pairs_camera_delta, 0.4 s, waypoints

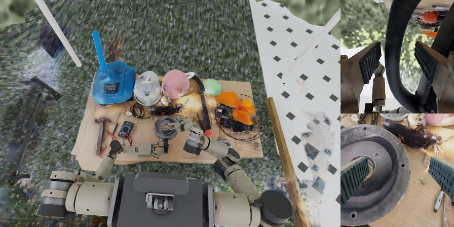R 28 50 1192, -32 -9 94, 87 -42 25, 71. L -26 240 1237, 100 3 7, -1 -84 54, 44. Camera 1326, 1 -45 -89

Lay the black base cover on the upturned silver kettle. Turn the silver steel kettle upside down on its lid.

R: position x=+59 y=+10 z=-19 rotation rx=-0.2 ry=+0.4 rz=-0.3 grip=+1 | L: position x=-49 y=-3 z=-6 rotation rx=-0.4 ry=-0.1 rz=+0.2 grip=-1
